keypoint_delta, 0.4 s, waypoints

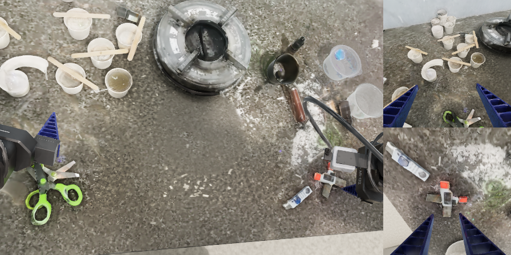R 525 664 116, 0 100 -1, 23 1 97, 46. L -136 539 181, 16 57 81, 98 1 -20, 103. Camera 717, 24 93 29, 97 -25 0

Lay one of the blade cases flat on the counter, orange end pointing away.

R492533503502499505498499497
